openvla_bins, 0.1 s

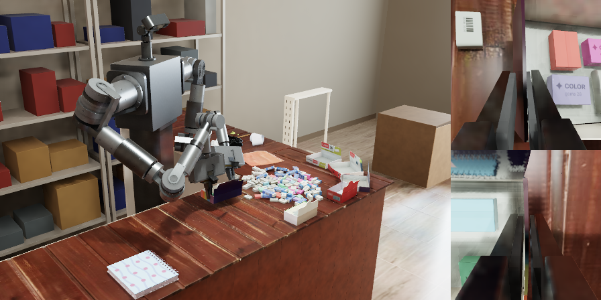R -64 178 1851, 9 97 24, -77 22 -60, 3. L 30 138 1964, 21 94 -26, -75 -2 -66, 5. Camera 858, 0 -94 -34

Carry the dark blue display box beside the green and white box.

129 127 127 128 128 128 3 129 126 126 128 128 128 13
